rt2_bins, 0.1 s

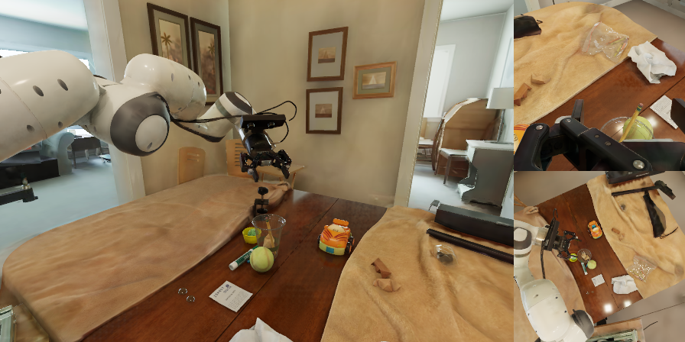R 656 19 231, -33 -81 -49, -92 38 0, 88. Camera 186 -444 440, 64 72 -27, 75 -66 0

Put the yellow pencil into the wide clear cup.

0 128 128 128 128 128 128 1
